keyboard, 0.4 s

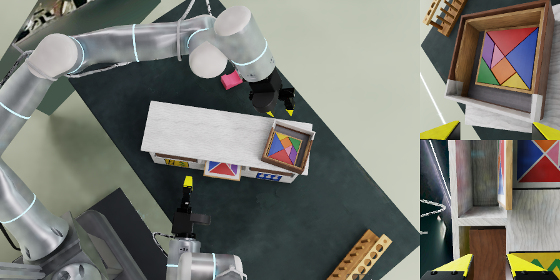R -70 1424 286, 12 0 99, -1 100 0, 23. L 215 1278 475, 44 84 -33, -86 50 13, 50. Camera 1533, 0 96 29, 100 0 0

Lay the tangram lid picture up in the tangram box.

R> d74 f3 s24 L> x1
